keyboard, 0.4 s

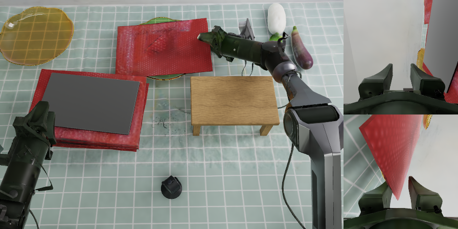R 84 736 618, -76 36 55, -41 -91 2, 28. L -281 579 300, 8 12 99, 0 99 -12, 30. Camera 813, -2 89 45, 100 2 0

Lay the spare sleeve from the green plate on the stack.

R> a2 r17 j5 x28
